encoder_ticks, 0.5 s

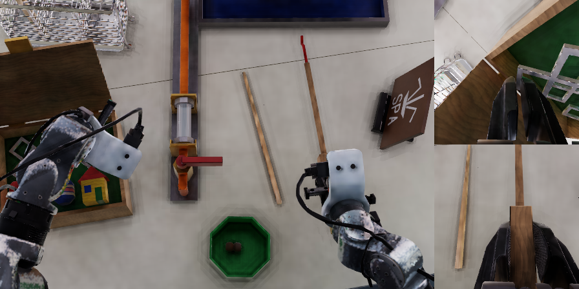R joints -3 -39 -1 -31 69 55 -38, 301 -200 52, 80 -3 -60, -3 -100 1, 20. L joints -71 47 -54 28 31 -12 -67, 408 147 91, 44 -6 -90, -67 65 -37, 5. Camera 72 8 930, 32 -5 -95, -16 -99 0
2013,1599,2032,1690,2830,2669,1618,20,1238,2583,1434,2364,2400,1907,1284,5

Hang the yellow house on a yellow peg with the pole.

2254,1455,1893,1569,2737,2530,2004,0,1339,2726,1539,2143,2346,1846,1435,0
